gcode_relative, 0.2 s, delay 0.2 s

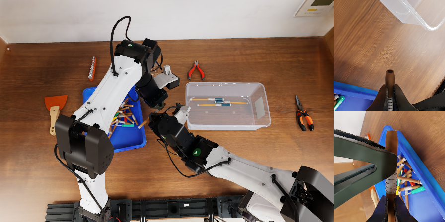R 299 66 154, 69 51 -51, -32 -42 -85, 8. L 333 41 164, -21 -32 -92, -73 -57 37, 6. Camera 67 30 794, 37 -2 -93, -3 -100 1

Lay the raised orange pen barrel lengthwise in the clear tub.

T1 G91 G1 X0.0 Y0.5 Z0.1 A0.0 B0.0 C0.0 S0.0
T2 G91 G1 X-0.3 Y1.6 Z2.5 A-0.3 B-0.4 C0.2 S23.9
